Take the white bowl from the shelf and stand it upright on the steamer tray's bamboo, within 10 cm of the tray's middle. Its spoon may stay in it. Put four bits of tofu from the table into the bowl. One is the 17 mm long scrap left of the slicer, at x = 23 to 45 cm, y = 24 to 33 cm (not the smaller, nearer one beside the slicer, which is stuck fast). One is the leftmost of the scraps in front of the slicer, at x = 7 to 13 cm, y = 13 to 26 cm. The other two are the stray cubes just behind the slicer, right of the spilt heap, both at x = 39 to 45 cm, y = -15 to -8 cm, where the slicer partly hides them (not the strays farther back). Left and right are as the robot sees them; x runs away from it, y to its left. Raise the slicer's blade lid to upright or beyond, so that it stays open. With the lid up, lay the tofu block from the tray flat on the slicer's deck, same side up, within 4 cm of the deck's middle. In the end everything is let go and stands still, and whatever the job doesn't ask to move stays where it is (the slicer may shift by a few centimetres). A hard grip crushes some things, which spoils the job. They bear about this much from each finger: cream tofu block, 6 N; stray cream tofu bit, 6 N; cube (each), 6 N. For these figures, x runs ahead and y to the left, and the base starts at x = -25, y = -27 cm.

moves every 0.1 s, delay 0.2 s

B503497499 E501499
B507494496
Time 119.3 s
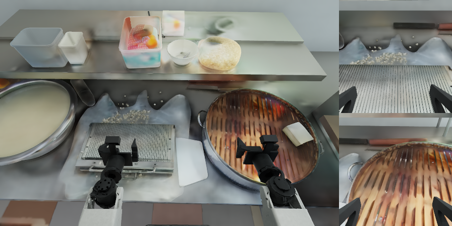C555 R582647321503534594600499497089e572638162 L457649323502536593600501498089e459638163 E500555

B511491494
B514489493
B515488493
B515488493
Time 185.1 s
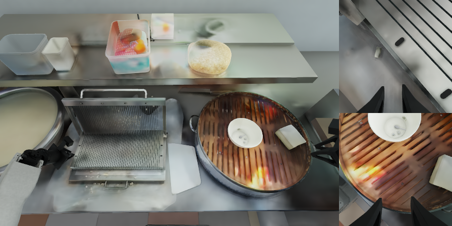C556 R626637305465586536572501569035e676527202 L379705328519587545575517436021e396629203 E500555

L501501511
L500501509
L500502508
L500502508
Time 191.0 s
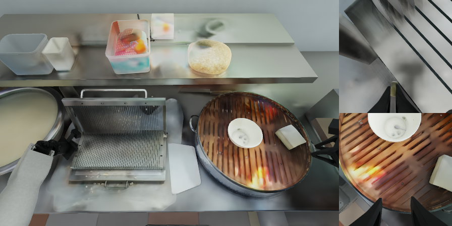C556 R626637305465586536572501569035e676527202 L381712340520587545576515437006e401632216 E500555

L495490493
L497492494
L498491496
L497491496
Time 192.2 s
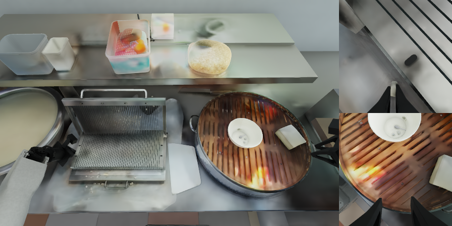C556 R626637305465586536572501569035e676527202 L380709333519587545576516437006e398631208 E500555

L500498501
hold
hold
hold
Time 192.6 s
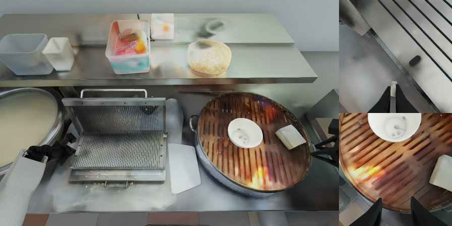C556 R626637305465586536572501569035e676527202 L379708333519587545576516437006e398630206 E500555

L499497486
L498493471
L497495459
L499503468
L502499470498501501500
L503488471499502501500
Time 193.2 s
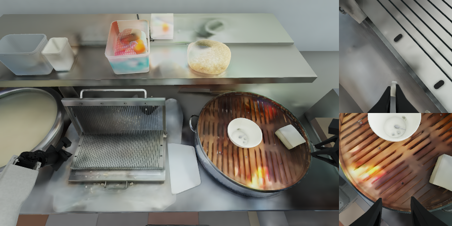C556 R626637305465586536572501569035e676527202 L378704322519587545576516437006e396628197 E500555

L503487471
L507484474498505502500
L517476478497508502500
L531471490497511503500
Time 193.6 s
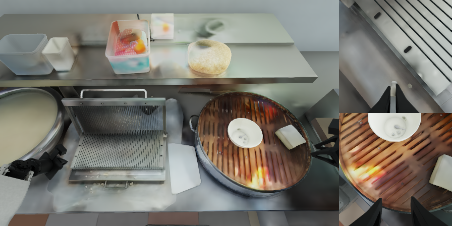C556 R626637305465586536572501569035e676527202 L379698313519588544574517435006e393624188 E500555

L536472500498511504500
L538480506499510503500
L539490506499508502500
L536495506498506502500
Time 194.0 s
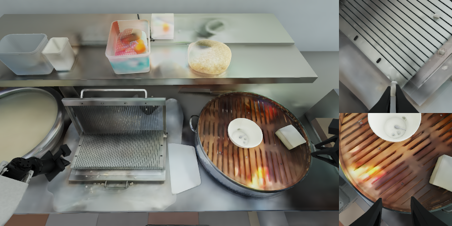C556 R626637305465586536572501569035e676527202 L393687312522589539563517424006e390619184 E500555

L522496505499504501500
L521493508501504501500
L526494508500504502500
L536494509499506502500
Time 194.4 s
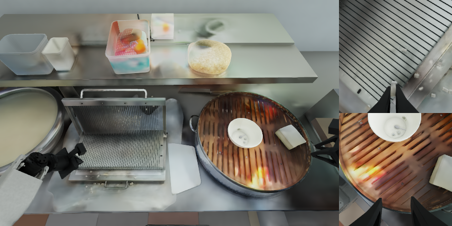C556 R626637305465586536572501569035e676527202 L404687312523591535558516420006e389619187 E500555

L527494507500505500500
L521493509501504501500
L526494509500504502500
L536494510499505502500
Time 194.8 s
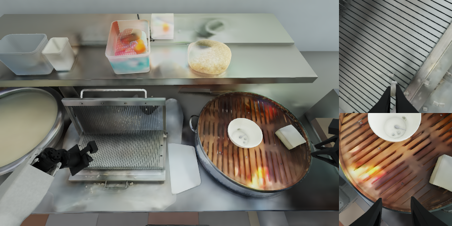C556 R626637305465586536572501569035e676527202 L415685314524592532553516417006e388620191 E500555

L526493508500504501500
L522493509501504501500
L527493509500505502500
L536494509499506502500
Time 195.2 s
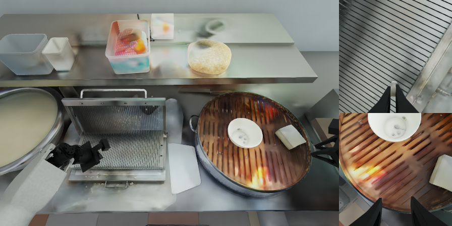C556 R626637305465586536572501569035e676527202 L427683316524592530547515413006e389621196 E500555

L525492509501504501500
L522492511501503501500
L528494509500504501500
L537494510500506501500
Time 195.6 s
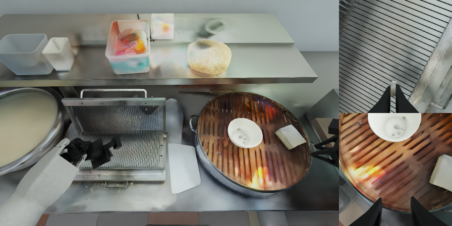C556 R626637305465586536572501569035e676527202 L438682318524593527542515410006e389623201 E500555

L525493509501504501500
L524493510501503501500
L529494509500504501500
L537493510499506501500
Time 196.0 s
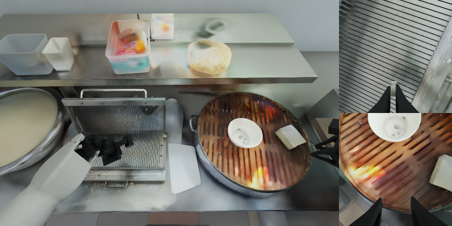C556 R626637305465586536572501569035e676527202 L449681320524594524536515408006e392626209 E500555

L526493510500504500500e515513515
L523491512501503501500e517514515
L531494510501504501500
L541496507499506501500
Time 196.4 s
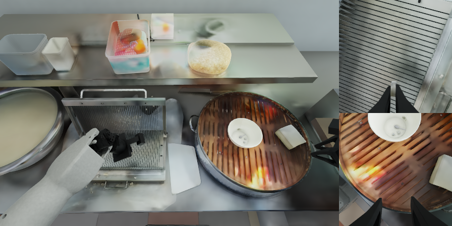C556 R626637305465586536572501569035e676527202 L459679322523595521530513406006e395628216 E500555

L526494509500504500500
L522492512501503501500e518511516
L527494511500504502500e522513518
L540495510500505501500
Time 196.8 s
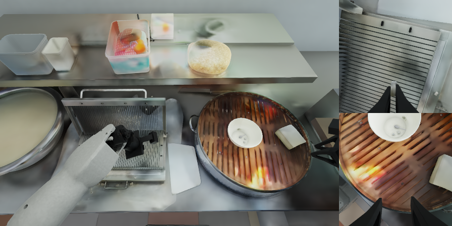C556 R626637305465586536572501569035e676527202 L472678323524596518523512403006e401632223 E500555

L532495506500504499500
L524493510501503500500
L526494511500504502500e524510518
L536494511499506502500e531512523
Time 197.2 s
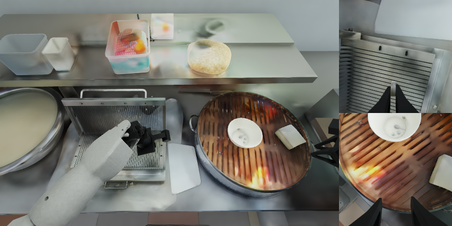C556 R626637305465586536572501569035e676527202 L484676325524596515517511402006e409636230 E500555

L533495507500504499500
L531495506500504499500
L528496509500505501500
L534494511500506502500
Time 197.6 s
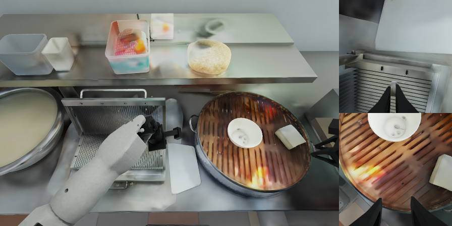C556 R626637305465586536572501569035e676527202 L496675327523597513511510401006e418639238 E500555

L528492509500504500500e523505517
L527493509500503501500e524505516
L531496508499504501500
L539496507499506501500
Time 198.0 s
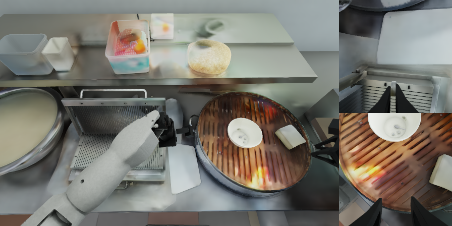C556 R626637305465586536572501569035e676527202 L506672330522597511505510401006e425639245 E500555

L528493508501504500500
L526493509501504501500
L530496508499505502500
L536495510499506502500
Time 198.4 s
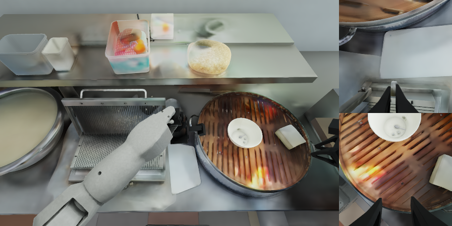C556 R626637305465586536572501569035e676527202 L517671331521597508499508400006e433640251 E500555

L529492508500505500500
L528492508501504500500
L530496508500505501500
L536496509499506502500
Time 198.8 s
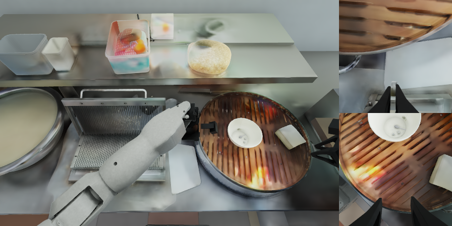C556 R626637305465586536572501569035e676527202 L530669334520598505493506400006e443638259 E500555

L530493506500505501500
L529492508500504501500
L531495508499505501500
L535495511500506502500
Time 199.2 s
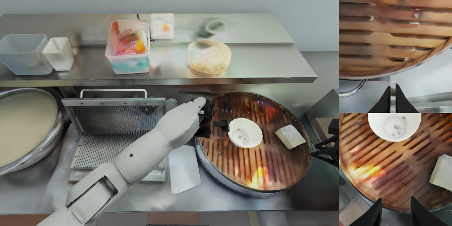C556 R626637305465586536572501569035e676527202 L540669335518598502487505401006e451636265 E500555

L529493506501505501500e518489518
L529493505500505500500e518488519
L529494509499504501500
L534495513500505502500
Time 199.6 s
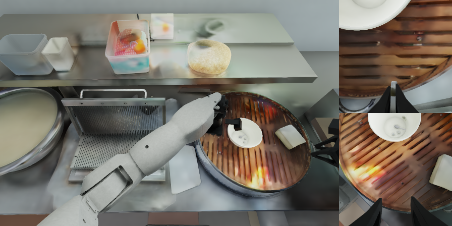C556 R626637305465586536572501569035e676527202 L552667337517599499479503402006e460633271 E500555

L529492507501505501500
L531493503500504500500
L533497506500504501500e525484516
L537498508499504502500e530479519
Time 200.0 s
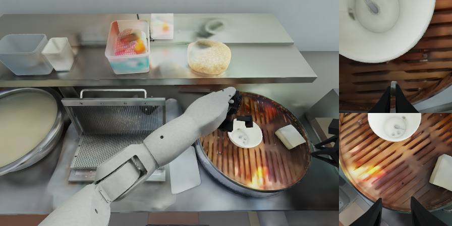C556 R626637305465586536572501569035e676527202 L564665340515599498474502403006e471628278 E500555

L526493506500503501500
L527497507501502499500
L529508506501503500500
L529513503e527487507
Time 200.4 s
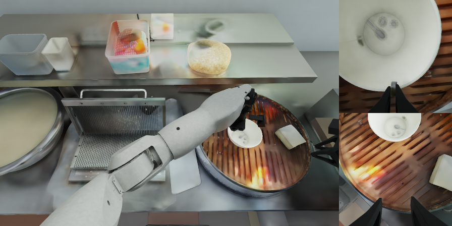C556 R626637305465586536572501569035e676527202 L575664342514599497470501405006e480622282 E500555

L529515497e523489505
L522515502
L515517505
L510514500
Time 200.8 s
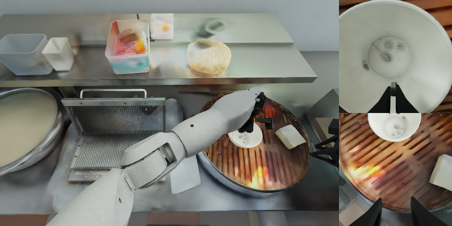C556 R626637305465586536572501569035e676527202 L585671342513599496469501405006e488620283 E500555

L508512499
L506513498e505497501
L505513497e503497502
L502511498
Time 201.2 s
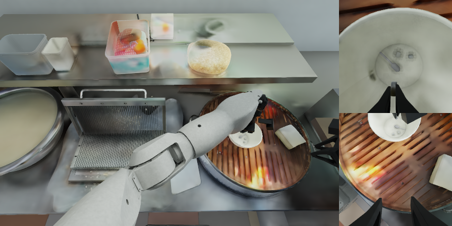C556 R626637305465586536572501569035e676527202 L588676343514599496469501405006e493619282 E500555

L501507504
L502507502
L504507500
L504507499
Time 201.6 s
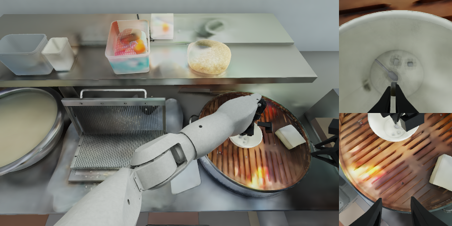C556 R626637305465586536572501569035e676527202 L588680343513599496469500405006e494618282 E500555

L503505499
L502503499500501500528
L501502499500501500528e499497503
L501501499500500500517e499497503
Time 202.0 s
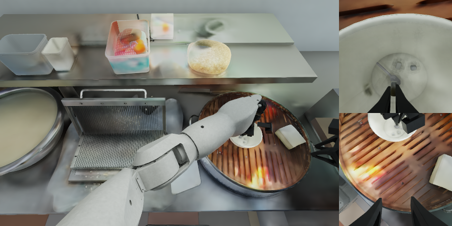C556 R626637305465586536572501569035e676527202 L589682343513599496469500405016e495618281 E500555

hold
L499500504
hold
hold
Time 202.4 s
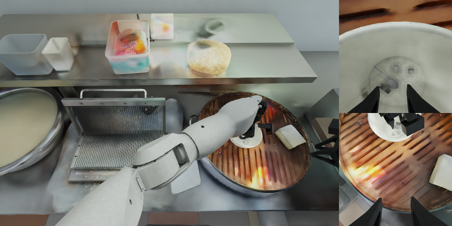C556 R626637305465586536572501569035e676527202 L589682342513599496468500405033e495618282 E500555

hold
hold
hold
hold
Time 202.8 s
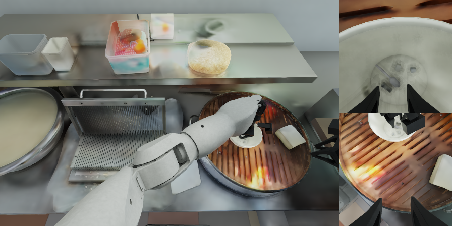C556 R626637305465586536572501569035e676527202 L589682343513599496469500405033e494618282 E500555

hold
L493479499
L485458499
L473456500
L462465503502501500500
L456486497502501501488
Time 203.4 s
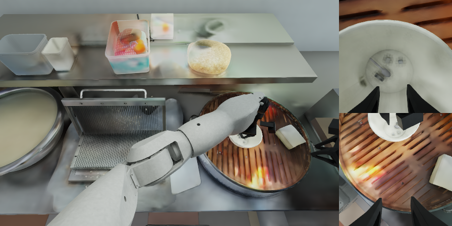C556 R626637305465586536572501569035e676527202 L586670340513599495468500405033e486618285 E500555

L457499494502501502488
L460505490501501502493e456504502
L462508487e458504500
L462506489500501501500
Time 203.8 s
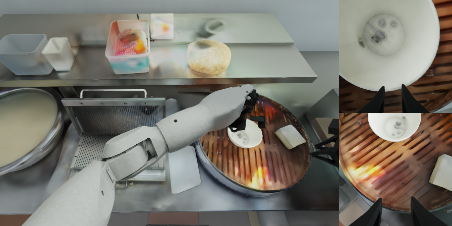C556 R626637305465586536572501569035e676527202 L570666339512599497466502406020e470618288 E500555

L460506492501501501500
L473506493
L473508490500501501500
L470507488501502501500
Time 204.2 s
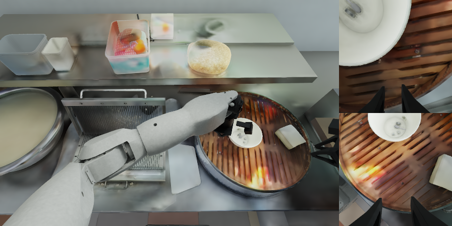C556 R626637305465586536572501569035e676527202 L558667336511599498465502406020e457619287 E500555

L464507486
L471509492500501502500
L472509491e473498495
L471506489501502501500e469497493
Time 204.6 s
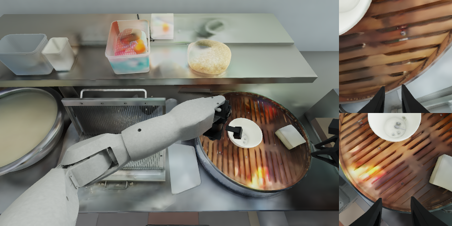C556 R626637305465586536572501569035e676527202 L545670332510600499464502407020e444620284 E500555

L464505487501503501500
L471505494
L472506493
L471507489500502500500
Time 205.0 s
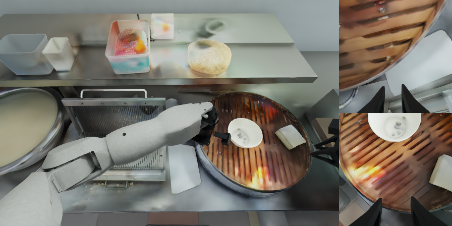C556 R626637305465586536572501569035e676527202 L534672328508600499461502408020e433620280 E500555

L465507486501502501500
L471508491
L472507490500501501500
L471506489
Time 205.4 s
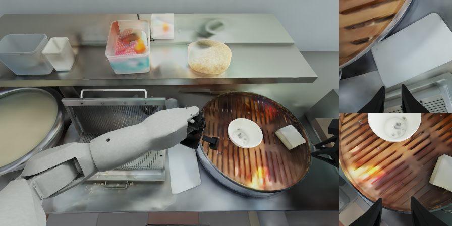C556 R626637305465586536572501569035e676527202 L525673325507600500459503409020e424619276 E500555

L465507485500502501500
L471508490
L472507491500501501500
L472505489501503500500
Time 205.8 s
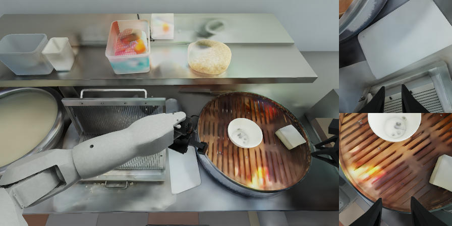C556 R626637305465586536572501569035e676527202 L511676321506600501458503409020e413618270 E500555

L465507485
L471507489500501502500
L472507490501502502500
L471506489502504501500
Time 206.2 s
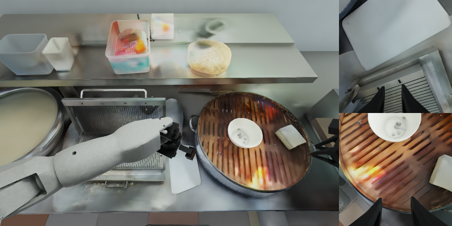C556 R626637305465586536572501569035e676527202 L500678318505600502456504410020e404616264 E500555

L465508486502504502500
L471509489500502503500
L472508489501504503500
L472507488502506502500
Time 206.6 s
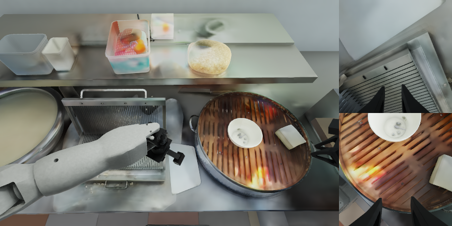C556 R626637305465586536572501569035e676527202 L491679315504600504452506413020e396612259 E500555

L464509485503507503500
L471509489501504503500
L472508489502504504500
L472507488503506503500
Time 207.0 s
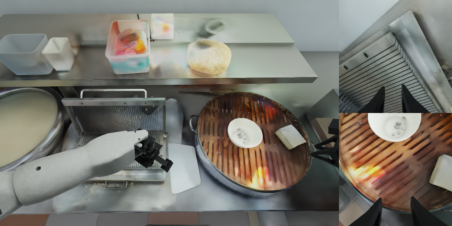C556 R626637305465586536572501569035e676527202 L478682311500600508445506417020e387607252 E500555

L465509486503507504500
L471509488501504503500
L473508490502505503500
L472508488503507503500
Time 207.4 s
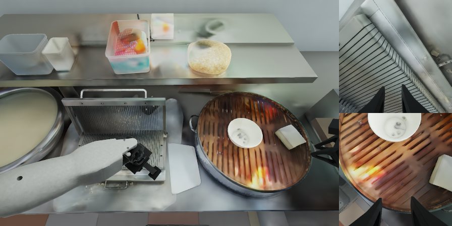C556 R626637305465586536572501569035e676527202 L467685308496599512438507422020e380602246 E500555

L465509486503507504500
L471508487501504504500
L472507489502505503500
L472507489503507503500
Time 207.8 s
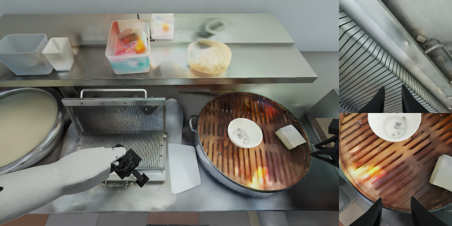C556 R626637305465586536572501569035e676527202 L458687305494598516432508427020e375597241 E500555

L464509486503507504500
L472508487501504503500
L473507488501504503500e490490481
L471508488503506503500e490488480
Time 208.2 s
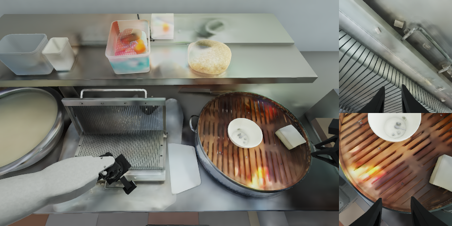C556 R626637305465586536572501569035e676527202 L445690301492597521426508434020e369591234 E500555

L465511483503507504500
L471509483500505504500
L473507488501505504500
L472507491503506503500
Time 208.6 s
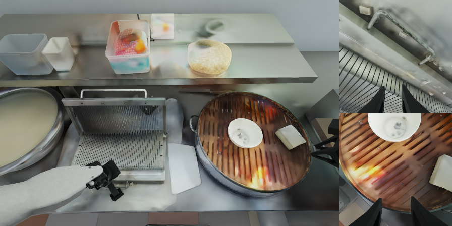C556 R626637305465586536572501569035e676527202 L434693297489596526420507440020e366585227 E500555

L464509487503507504500
L469509486501504504500
L471509487501504504500
L473509490502506503500
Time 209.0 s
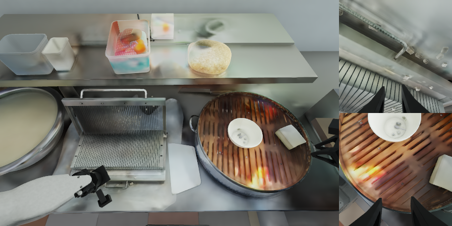C556 R626637305465586536572501569035e676527202 L425695296489594532415508447020e363580223 E500555

L471508489502506503500
L471508488501504504500
L478508490501503503500
L485508494501503502500
